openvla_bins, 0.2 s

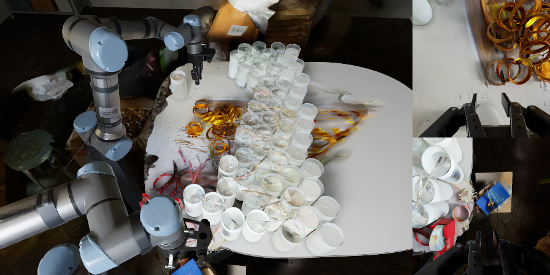R -84 320 726, 0 57 82, -10 82 -57, 26. L -40 -304 1318, 7 69 72, -25 71 -66, 48. Camera 1040, 0 -57 -82

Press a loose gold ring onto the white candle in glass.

128 128 128 128 128 128 77 133 143 143 126 130 129 83
